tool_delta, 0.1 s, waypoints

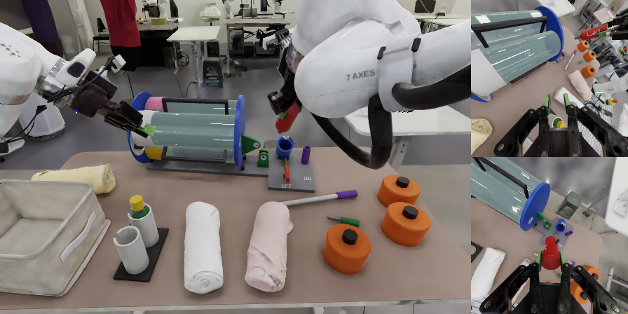R 128 271 593, -4 83 55, 89 -22 39, 43. L -222 308 565, 71 68 18, 62 -49 -62, 34. Camera 568, -1 57 82, 100 2 0

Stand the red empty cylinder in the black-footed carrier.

R512494470511495505460 L510512499488502498501
